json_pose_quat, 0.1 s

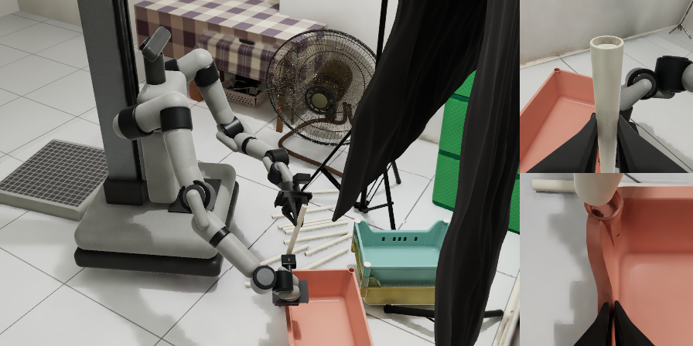R 427 -362 117, -8 49 -87, 99 15 -1, 5. L 446 -284 348, 24 -94 -24, -93 -29 21, 15. Camera 471 -1535 1372, -9 82 -56, 99 11 0
{"right": {"position": [0.427, -0.362, 0.117], "rotation": [0.197, -0.631, -0.733, -0.163], "gripper": 0.005}, "left": {"position": [0.446, -0.284, 0.348], "rotation": [0.429, 0.671, -0.411, 0.444], "gripper": 0.015}}

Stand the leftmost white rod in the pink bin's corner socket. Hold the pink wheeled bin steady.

{"right": {"position": [0.428, -0.362, 0.117], "gripper": 0.000}, "left": {"position": [0.443, -0.283, 0.342], "rotation": [0.427, 0.670, -0.412, 0.446], "gripper": 0.000}}
